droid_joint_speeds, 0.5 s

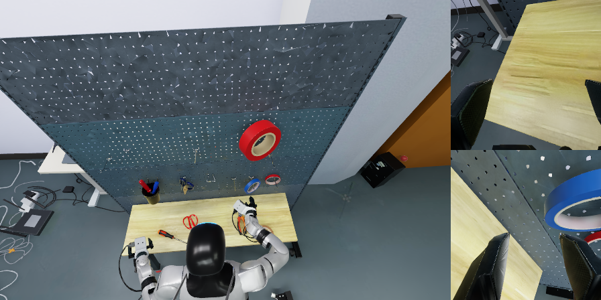R joints -43 -49 45 -4 16 43 -16, 387 -176 171, 89 -2 -46, 39 -51 77, 44. L joints 5 25 28 11 -10 8 -6, 205 405 88, 75 46 -48, 34 -89 -31, 82. Camera -91 -58 1198, 63 0 -77, -1 -100 -1

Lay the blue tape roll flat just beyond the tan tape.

[0.00, 0.00, 0.00, 0.00, 0.00, 0.00, 0.00, 0.48, 0.00, 0.00, 0.00, 0.00, 0.00, 0.00, 0.00, 0.00]
